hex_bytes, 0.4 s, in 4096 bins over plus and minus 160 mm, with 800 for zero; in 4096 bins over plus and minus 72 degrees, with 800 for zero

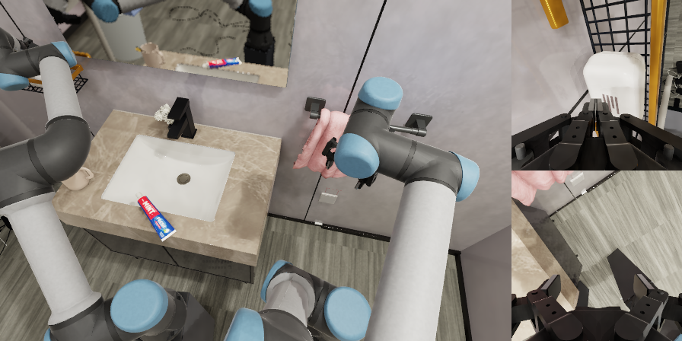R 244 655 420, 2 100 0, 72 -1 -69, 85. L -827 670 929, -26 76 59, -40 47 -78, 1. Camera 945, 1 83 55, 100 -1 0

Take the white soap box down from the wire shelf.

8008008008008008000007E67F88287FD811801FFB
